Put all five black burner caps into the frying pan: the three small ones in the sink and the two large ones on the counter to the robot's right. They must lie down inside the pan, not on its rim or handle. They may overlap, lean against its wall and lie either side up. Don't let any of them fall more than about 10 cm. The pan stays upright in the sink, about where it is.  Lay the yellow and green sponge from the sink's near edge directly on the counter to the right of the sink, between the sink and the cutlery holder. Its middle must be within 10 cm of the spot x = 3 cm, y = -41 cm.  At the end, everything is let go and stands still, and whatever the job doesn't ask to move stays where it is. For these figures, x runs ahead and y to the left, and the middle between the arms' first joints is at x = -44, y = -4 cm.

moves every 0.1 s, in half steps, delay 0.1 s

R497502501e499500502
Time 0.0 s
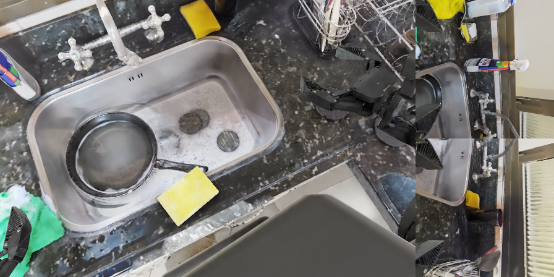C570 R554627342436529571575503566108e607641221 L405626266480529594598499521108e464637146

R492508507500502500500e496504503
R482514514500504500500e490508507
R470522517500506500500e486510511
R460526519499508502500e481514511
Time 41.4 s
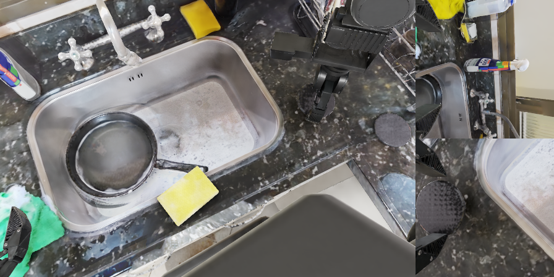C570 R563657329507600497530501595092e613551302 L405626266480529594598499521108e464637146

R430506489501498507490e453474515
R436508490502500505490
R430508489503500508490
R431508487503498508490
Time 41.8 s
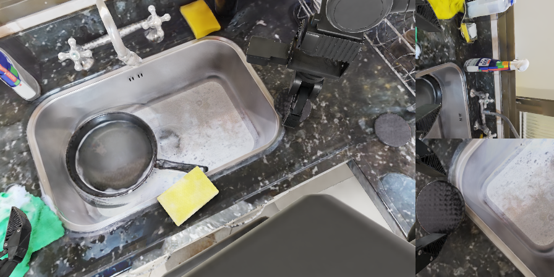C570 R549658327501600499530501596092e604547305 L405626266480529594598499521108e464637146

R429510487503498508490
R426512488503498508490
R431512487503498508490
R431514487503500508490
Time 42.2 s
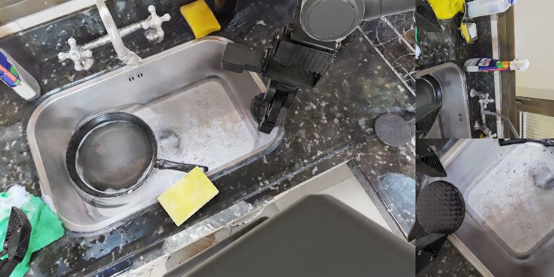C570 R534660324495600501529501596092e596546309 L405626266480529594598499521108e464637146

R429516487503500508490
R431516487503498508490e462520520
R431518487500498509490e465526519
R425522485499500511490
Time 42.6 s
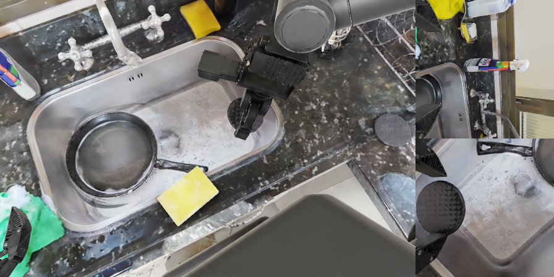C570 R521663322489599503528500596092e588548312 L405626266480529594598499521108e464637146

R429522487502500510490
R432524484503498508490
R430526485503498508490
R430526485502498510490
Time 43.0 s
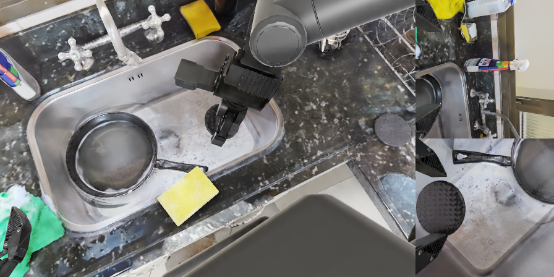C570 R505667319482598505528500596092e579552315 L405626266480529594598499521108e464637146

R432524486502500510490e463534513
R432524486502500510490
R431526483500498509490
R430526485502498510490
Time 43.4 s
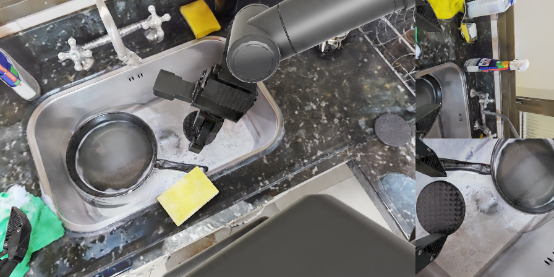C570 R493671317476597506527501596092e572557317 L405626266480529594598499521108e464637146

R429524487502500510490
R432524486502500510490
R430522485502500510490e461542504
R428522484502498510490e462544502
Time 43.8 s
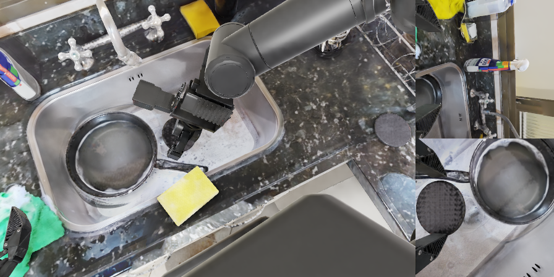C570 R477676315468594509527500596092e562563317 L405626266480529594598499521108e464637146

R428522484501498512490
R427520486503500512490
R429518487503500512490
R427518486501498512490
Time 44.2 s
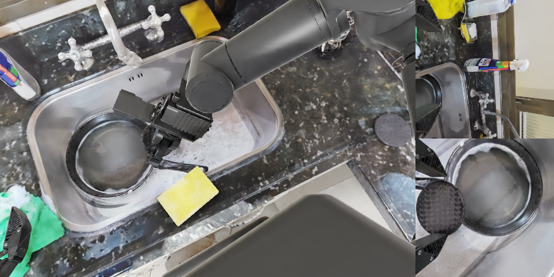C570 R465680313462592510526500597091e555570317 L405626266480529594598499521108e464637146

R429518487501500512490
R426518488503500512490e467554491
R429518487504498511490e469560490
R432528484500500509490
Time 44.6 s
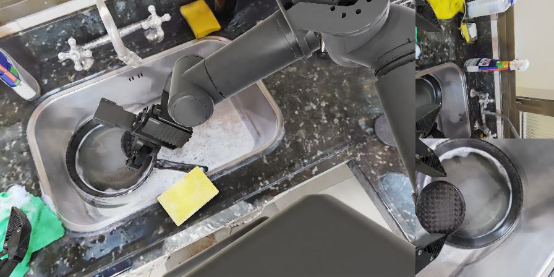C570 R450683311454588512525500597091e547577315 L405626266480529594598499521108e464637146

R432536484499500506490
R436538485499500506490
R443538489e464556474
R458540491e472558476
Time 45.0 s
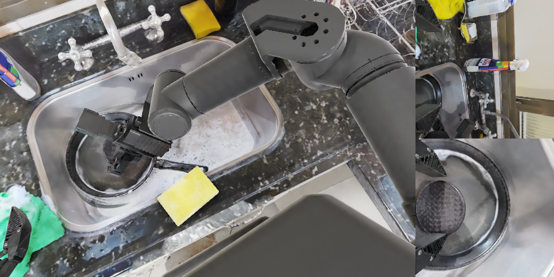C570 R436690309450585513524500597091e538587311 L405626266480529594598499521108e464637146

R466536488
R471530491
R478520494
R490510498502500501515e499526493
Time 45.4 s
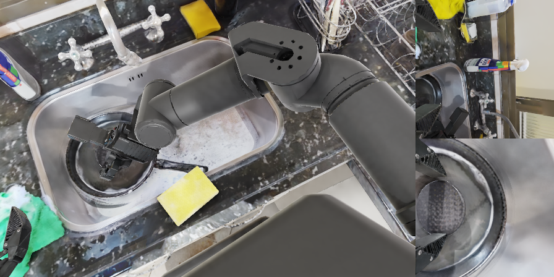C570 R431695308449585512525501597091e534594307 L405626266480529594598499521108e464637146

R498502499502500501515e509524500
R504480497497502501513
R508460497498502499507
R504466502
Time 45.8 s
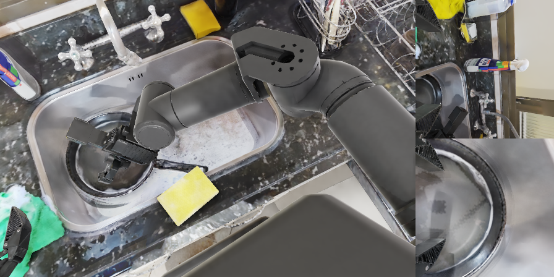C570 R431694307450585513525500597105e535596307 L405626266480529594598499521108e464637146

R499484502e509502504
Re506508501
hold
hold
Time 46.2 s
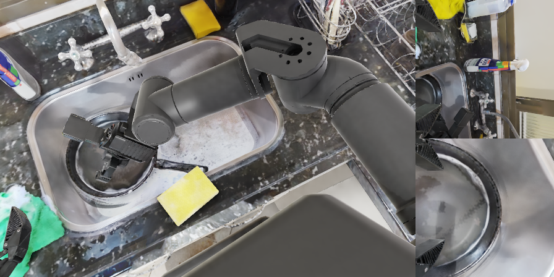C570 R431690308449585513525500597106e536594308 L405626266480529594598499521108e464637146

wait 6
R514486493502488496500
R530472488502478492500
R547442480503472488500
R556424469506468487500
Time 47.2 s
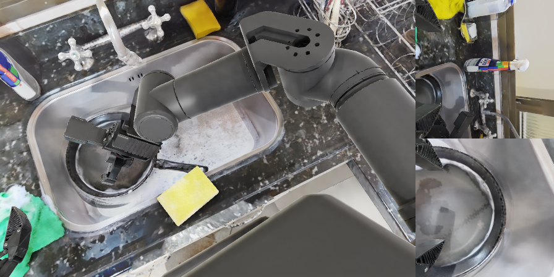C570 R437686304453588507513499599106e539589311 L405626266480529594598499521108e464637146

R557414458505468489500e535446523
R555414457503470488500e534454518
R554414455502472490494
R554414455504472491494
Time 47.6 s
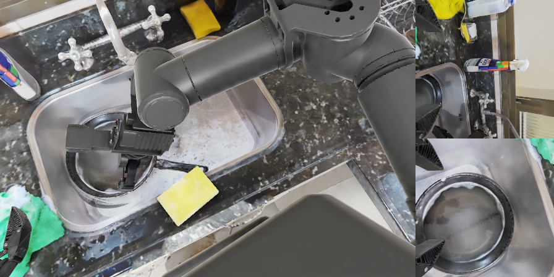C570 R448672296460592500493497600106e544580314 L405626266480529594598499521108e464637146

R562420456505468489495
R567426456504466486500
R564442464505470489500
R556456469505472489500e517474501
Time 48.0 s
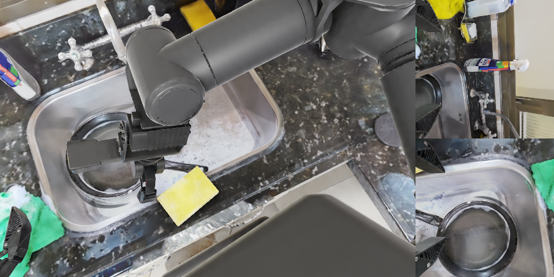C570 R463656285470595494469496595101e549567315 L405626266480529594598499521108e464637146

R559472473503472488500e514484502
R556476469502472490500
R536488484503484495500
R533492487503486495500
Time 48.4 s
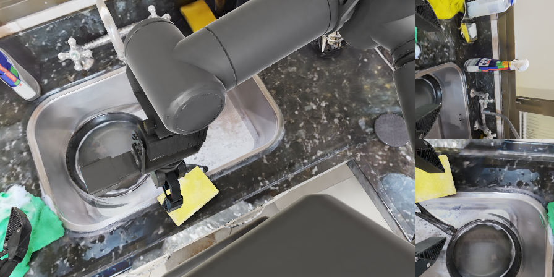C570 R474652280478597491453498588101e552563315 L405626266480529594598499521108e464637146

R540494486503484493500
R541494484503482493500
R522496491502488496500e506474496
R519496493502492496500e505470494
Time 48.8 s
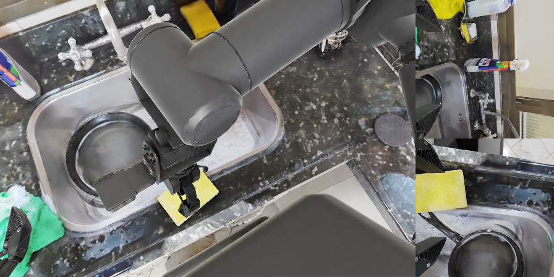C570 R480652276483598489444499583101e553561315 L405626266480529594598499521108e464637146

R521496499502492496500
R520498494502492496500
R518500495502492496500
R515498496502492496500
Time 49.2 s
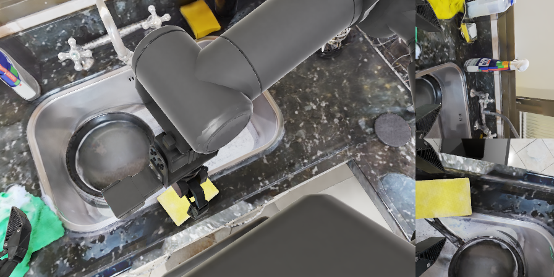C570 R484651276486598490440500580101e554558315 L405626266480529594598499521108e464637146

R513498495501494498500e503476493
R512498497501496498500e503472493
R515498501504496497500
R509500500
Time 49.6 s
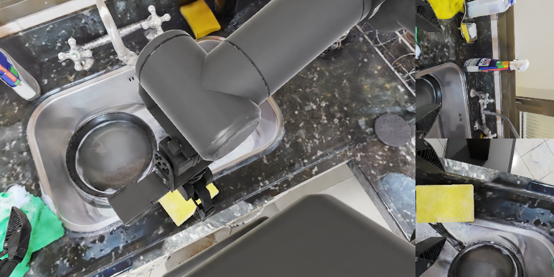C570 R487651274488599489437501577101e555555314 L405626266480529594598499521108e464637146

R504500500
hold
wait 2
R502522501500498500500
R504546502
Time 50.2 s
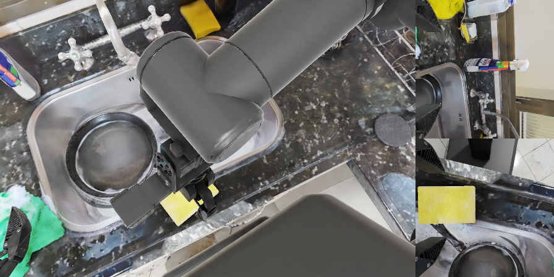C570 R487651275488599490436500577101e554555314 L405626266480529594598499521108e464637146

R504558495
R501556494
R499540493
R501524494
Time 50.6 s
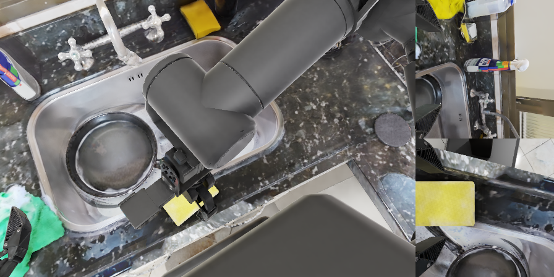C570 R487661275488599490435500576101e553561315 L405626266480529594598499521108e464637146

R497510496498500499462
R496504498500498500462
R498502499500500500467
R499502497500500500483
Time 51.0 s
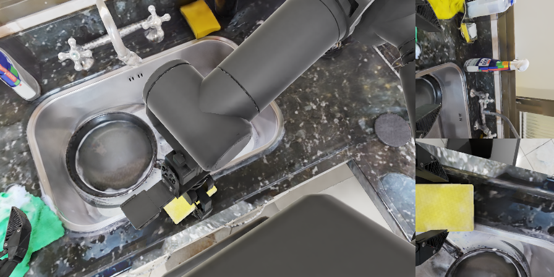C570 R487663275488599490435500576068e552563315 L405626266480529594598499521108e464637146

R500502496498500499495
hold
hold
R501502498500500500506
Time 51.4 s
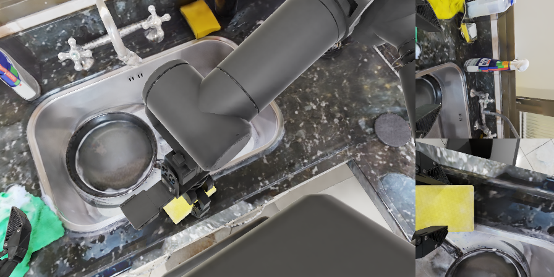C570 R487663274489599490435500576067e552562315 L405626266480529594598499521108e464637146

R504480502
R505460504
R510446520
R518444533
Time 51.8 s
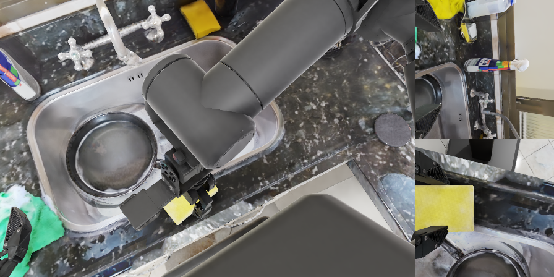C570 R488659274490599489435502576067e554560315 L405626266480529594598499521108e464637146

R512464526
R500484513
R500496504
R500496504
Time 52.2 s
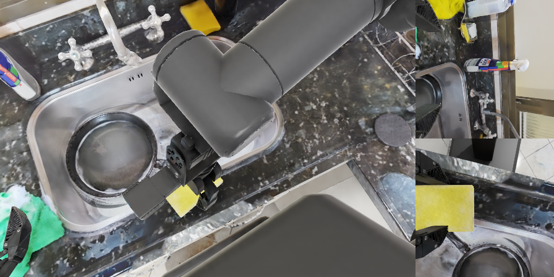C570 R490654277489599489435501576067e559557315 L405626266480529594598499521108e464637146

R500496504
R499496506
R498498504
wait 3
R517500526500508500500
R534500549500516500500
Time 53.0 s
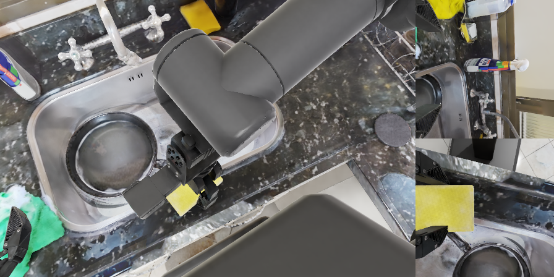C570 R491653279488599490436500577067e562557316 L405626266480529594598499521108e464637146

R540502556500518500500
R541502554500516500500
R543502558500518500500
R544502561499520497500
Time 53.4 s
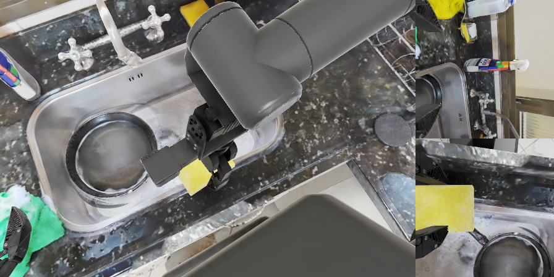C570 R499653291487599492446500584067e573558317 L405626266480529594598499521108e464637146

R543502560499520497500
R542500562500520500500
R543500560500520500500
R545502559500520500500
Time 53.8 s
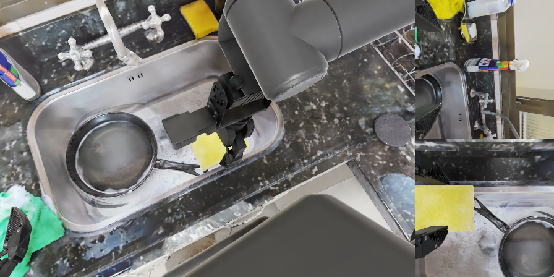C570 R507653303486599494458500591067e585559316 L405626266480529594598499521108e464637146

R544502561500520500500e554498488
R543502560498520499500e549496485
R540500561500520500500
R542502562500520500500
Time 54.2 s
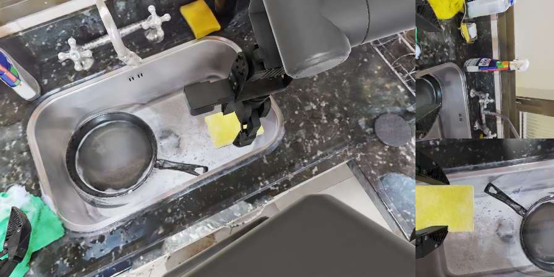C570 R515653313486599495469500595067e594559314 L405626266480529594598499521108e464637146

R543502560500520500500
R543502560500520500500
R544502561498522499500
R543502560498522499500
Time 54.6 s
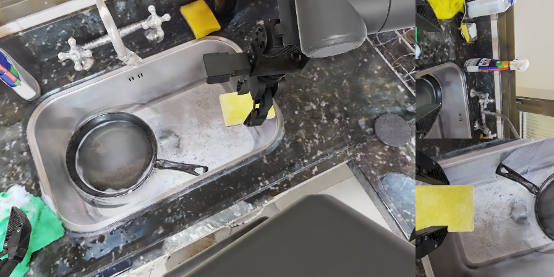C570 R524653327485599497484500599067e602561311 L405626266480529594598499521108e464637146

R542502562500522500500
R544502561500520500500
R544502561500520500500
R541502559500522500500
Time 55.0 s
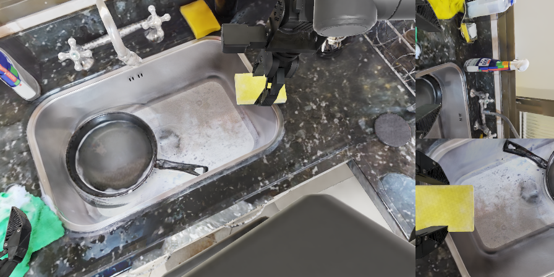C570 R532653339485599500498500600067e607562309 L405626266480529594598499521108e464637146

R540502561500522500500
R543504560500522500500
R543508560498520499500
R543512560497520501500
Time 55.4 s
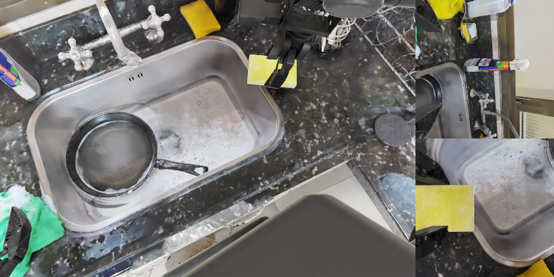C570 R539653350485599502511500599067e609563309 L405626266480529594598499521108e464637146

R539514554500518500500
R535522543500514500500
R530530536500510500500
R527540526498506499500
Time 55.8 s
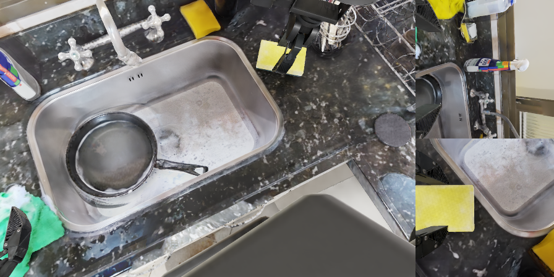C570 R547657362485599504523499597067e610565309 L405626266480529594598499521108e464637146

R524544520
R516534512
R511524505
R504510502498502499527
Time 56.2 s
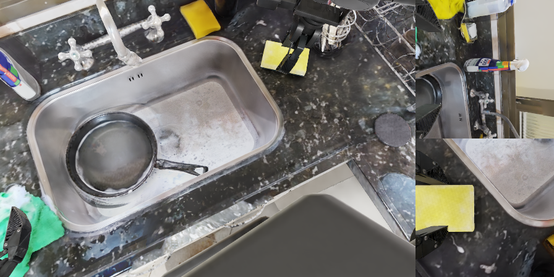C570 R550662365485599504524500597067e610567309 L405626266480529594598499521108e464637146

R501504498498502499527
R501486498500500500522
R500470500500498500509
R499452502
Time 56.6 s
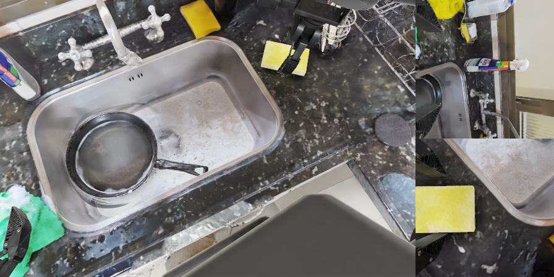C570 R550660365485599503524501597094e610566309 L405626266480529594598499521108e464637146

R500446500
R500466500
R499490502
R503502499
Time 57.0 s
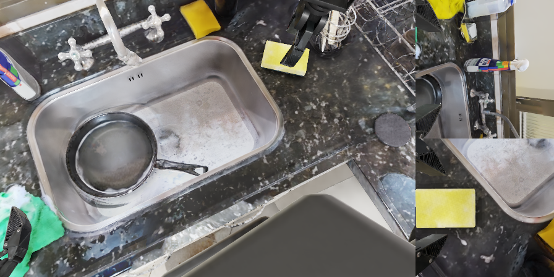C570 R550653365485599503524500597094e610564308 L405626266480529594598499521108e464637146

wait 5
R515502483499498488500
R527502466496494476500
R535500454495490469500
R542500449494490466500
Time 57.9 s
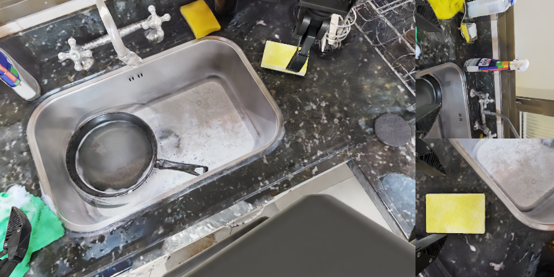C570 R555654359499600500521500598094e608562309 L405626266480529594598499521108e464637146

R545500446494492466507
R546500449495492469507
R550500450495494473506
R552502449497496474500
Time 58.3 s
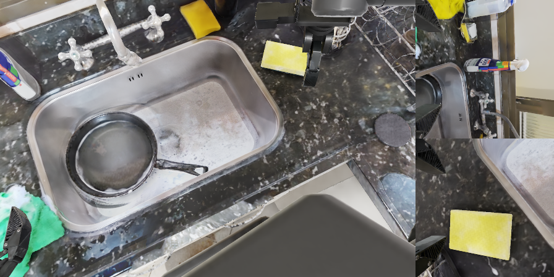C570 R566654348521598496517500599101e604558310 L405626266480529594598499521108e464637146

R550502450496498476500e485474499
R550502450494500480500e488472497
R556496460498502481500
R557498458497502483500
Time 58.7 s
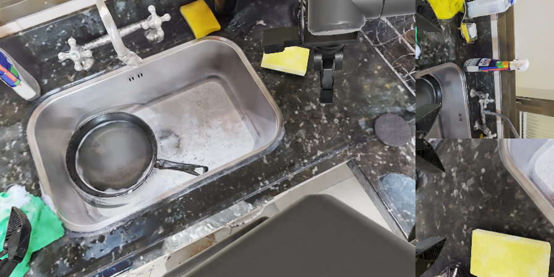C570 R575655339534594493517501599101e603555310 L405626266480529594598499521108e464637146

R556500460498504486500
R559500459499506488500
R558498461498506490500
R560500462499508493500
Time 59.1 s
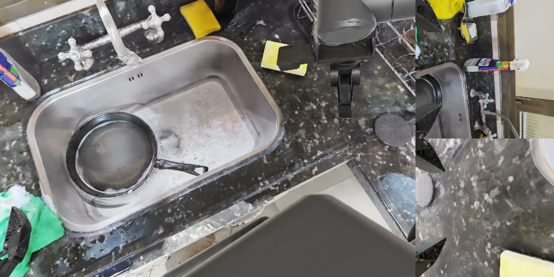C570 R586655331542590490520501598101e604551307 L405626266480529594598499521108e464637146

R563502461500510496500
R560502462499512497500
R553500467499510497500e532488473
R544500472501508498500e524486476
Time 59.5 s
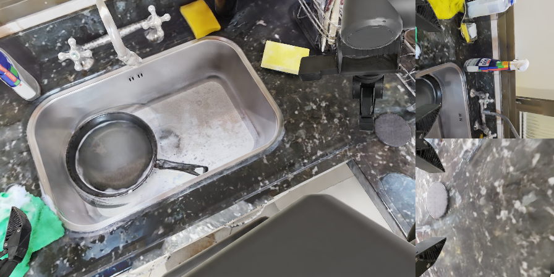C570 R600656322544588486528501596101e612550302 L405626266480529594598499521108e464637146

R535500477501508498500
R522500486
R518500491
R518500491500504500500e497474488
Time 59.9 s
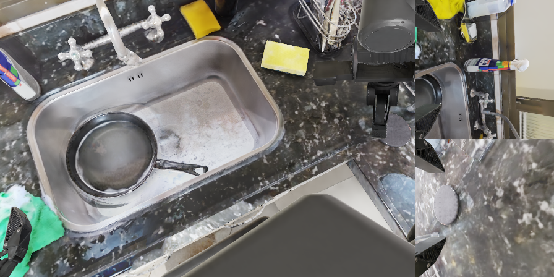C570 R605656319545588485531500595101e615548299 L405626266480529594598499521108e464637146

R517500488e492468489
R519494493
R513498491501502498500
R511500492
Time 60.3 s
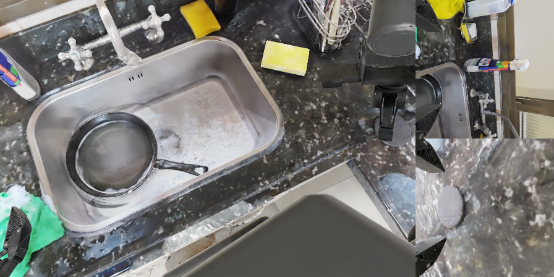C570 R608656317544588484533500594101e616545297 L405626266480529594598499521108e464637146

R512500493500502500500e498488495
R511500494500502500500e496486494
R510498498
hold
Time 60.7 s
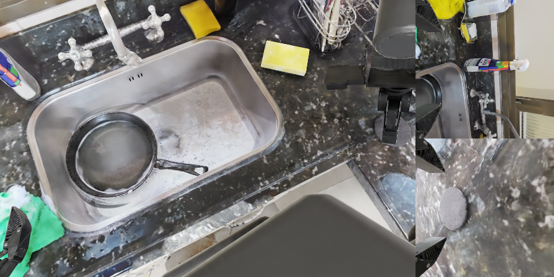C570 R610656315544588483535501594101e616544296 L405626266480529594598499521108e464637146

hold
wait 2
R510520498
R520540494
R527548484
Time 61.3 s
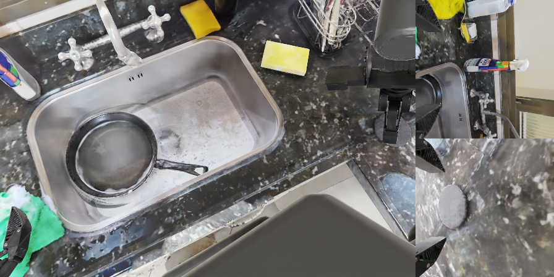C570 R611658316545588484534500594101e617545296 L405626266480529594598499521108e464637146

R525544485
R512528488e514528502
R505514494
R503504499498502499480
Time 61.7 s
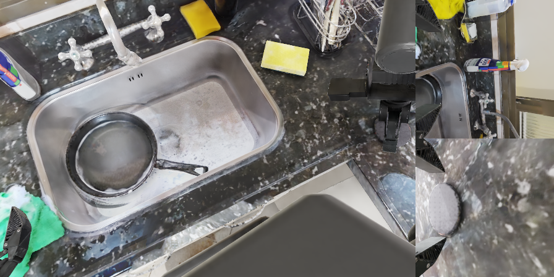C570 R615665314544588484534500594101e622553296 L405626266480529594598499521108e464637146

R500502500498502499480e494496504
R500500500500500500483
R499502497500500500492
R498504495500500500494
